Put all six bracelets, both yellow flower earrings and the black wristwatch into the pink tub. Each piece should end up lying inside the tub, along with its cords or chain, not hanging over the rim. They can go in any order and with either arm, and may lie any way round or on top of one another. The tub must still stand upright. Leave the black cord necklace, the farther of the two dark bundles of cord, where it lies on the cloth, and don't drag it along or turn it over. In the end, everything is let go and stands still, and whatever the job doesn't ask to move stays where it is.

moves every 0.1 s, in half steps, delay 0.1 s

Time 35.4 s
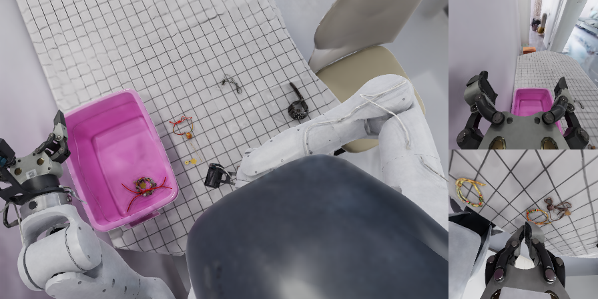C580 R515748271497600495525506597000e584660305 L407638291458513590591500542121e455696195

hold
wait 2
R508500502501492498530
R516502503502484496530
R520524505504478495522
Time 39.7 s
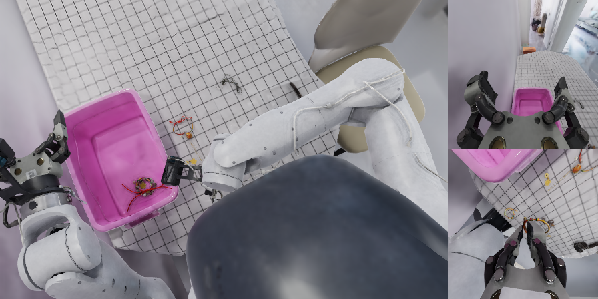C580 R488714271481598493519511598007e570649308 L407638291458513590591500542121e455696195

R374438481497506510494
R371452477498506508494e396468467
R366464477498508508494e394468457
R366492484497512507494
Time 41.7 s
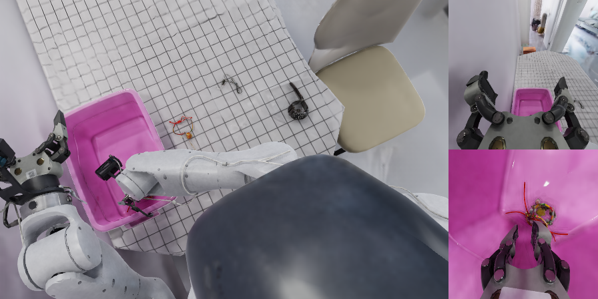C580 R431747264470594485558530576027e525666271 L407638291458513590591500542121e455696195

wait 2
R501476507502494501500
R503454517503486504500
R506414529508476506500
R513388533512468508500
R516370528515462510500
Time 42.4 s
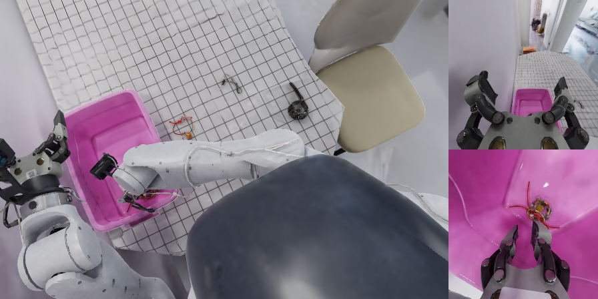C580 R432735266470594483547530583027e528662278 L407638291458513590591500542121e455696195

R524368525518460509500
R541374520519458507500
R555380520520458505500e544440561
R584416528515464501506e562454564
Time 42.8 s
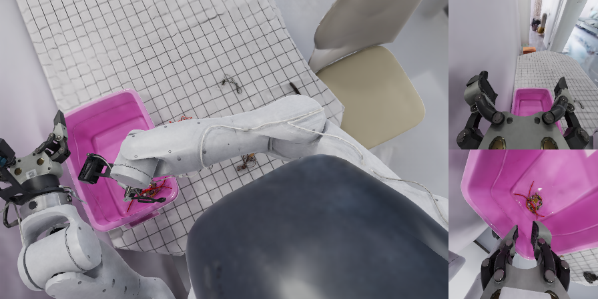C580 R438713268470594484523523595027e533652291 L407638291458513590591500542121e455696195

R607448532512470497507
R624494542511476492511
R626520543508480493508
R623544544505486489511
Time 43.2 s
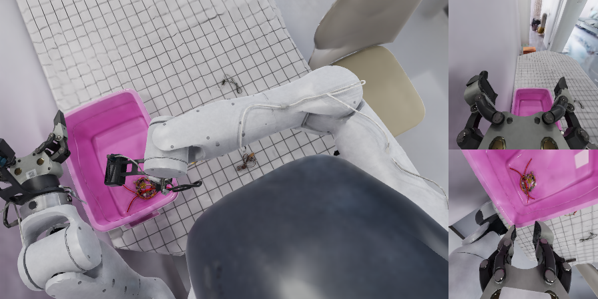C580 R460702274476596487498513599037e550644303 L407638291458513590591500542121e455696195

R620554541505488489508e593482532
R616568536508486488511e586482524
R613574542510486489508
R605584535508488488512
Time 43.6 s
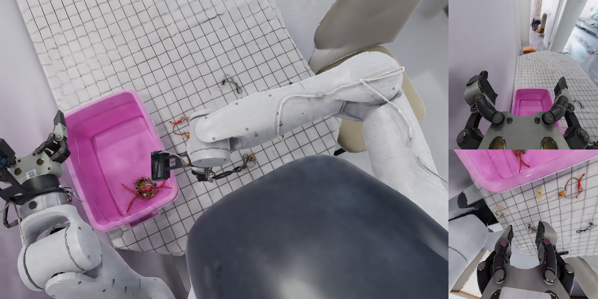C580 R483714281484598490488509599050e567643309 L407638291458513590591500542121e455696195

R603590530506488487508
R599596526506488487511
R595598524506490487508
R586598520503490488512
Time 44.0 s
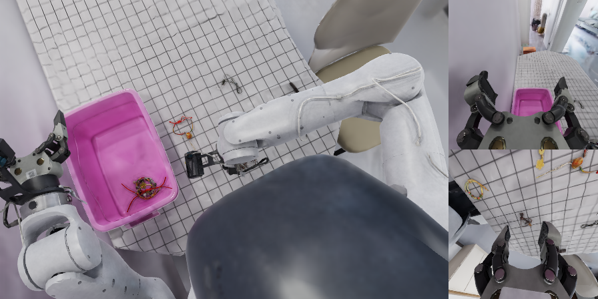C580 R502732288492600495479504598063e579647309 L407638291458513590591500542121e455696195

R579596516503492488508
R560580514504496491505
R547566507501496494500
R529542505
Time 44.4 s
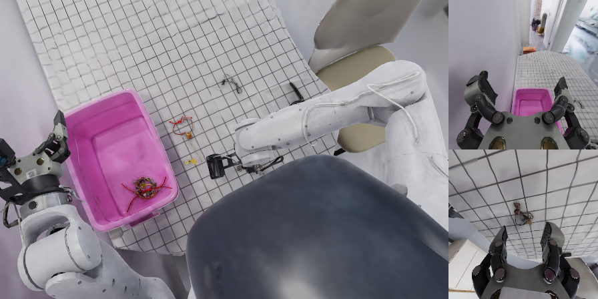C580 R515749292499600498473502596072e585651308 L407638291458513590591500542121e455696195

R521528503
R508512502
R505506498
hold
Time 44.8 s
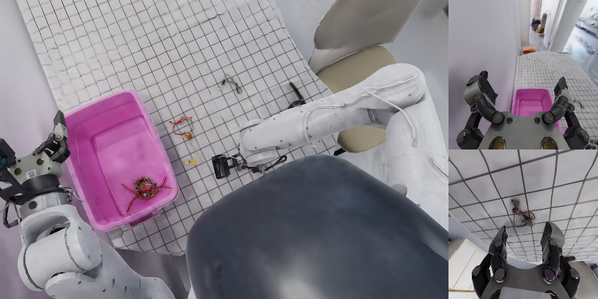C580 R518753292500600497473502596072e586653307 L407638291458513590591500542121e455696195

hold
R502518501501498498500
R503534499
R502534496
R502526496
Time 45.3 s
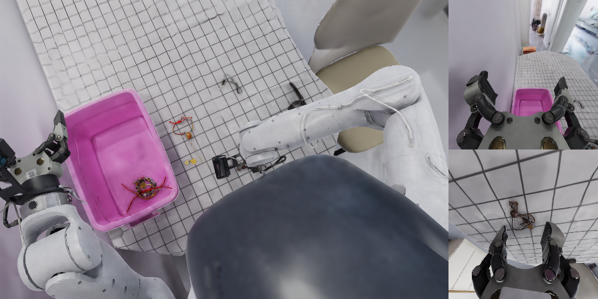C580 R518756293500600498472502596072e585654307 L407638291458513590591500542121e455696195

R499514497
R499508497
R499502497500500500460
R501502498500500500460
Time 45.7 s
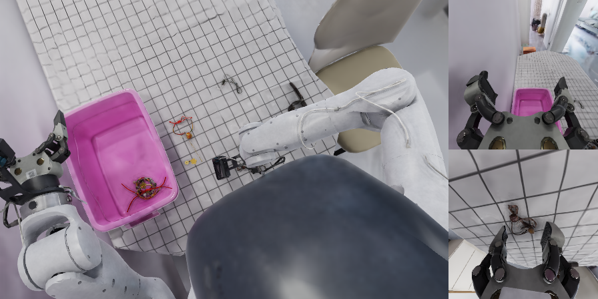C580 R519760292501600498472502596066e584656307 L407638291458513590591500542121e455696195

R501500498500500500460
R500500500500500500460
R500500500500500500460
R500500500500500500460
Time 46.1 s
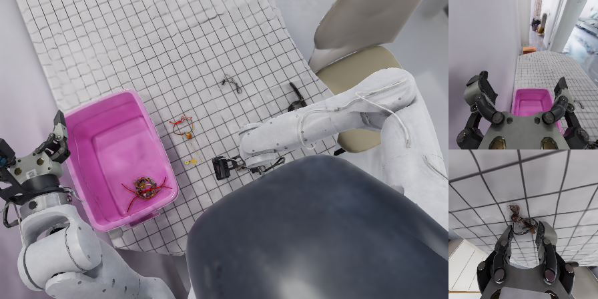C580 R518760292501600498472502596048e584655307 L407638291458513590591500542121e455696195

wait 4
R498488499
R496476498
R481446498502504505490
R463420498503506508490
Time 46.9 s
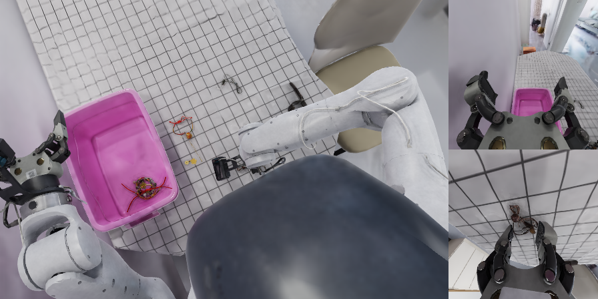C580 R518757292501600498473502596048e584654307 L407638291458513590591500542121e455696195

R438402494503510512490
R419394492503512517490
R410392488502512519490e477482507
R408392489502514519490e469482505
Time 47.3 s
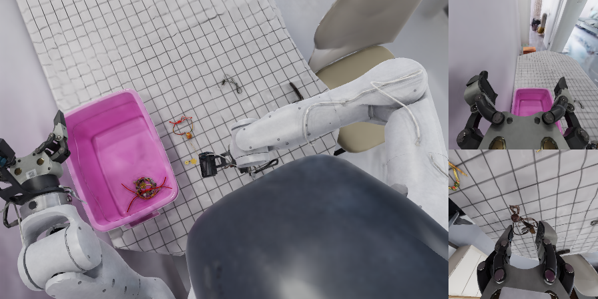C580 R506738290492600500481499598048e582649309 L407638291458513590591500542121e455696195

R407394486500514518490
R407394486501512516490
R401402483502512514490
R394408480502512514490
